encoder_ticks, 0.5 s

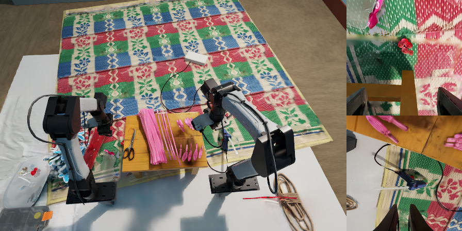R joints 20 81 66 -76 0 -91, 214 -233 405, -1 0 -100, 94 35 -1, 13. L joints -3 121 65 -35 3 -95, 334 284 207, -3 -5 -100, 100 4 -3, 67. Camera -174 -44 1186, 51 -2 -86, -7 -100 -1
2273,2968,2803,1181,2049,1018,13,2013,3419,2782,1644,2083,965,67

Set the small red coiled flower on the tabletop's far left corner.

2273,2968,2803,1181,2049,1018,12,2015,3584,2760,1854,2143,944,68
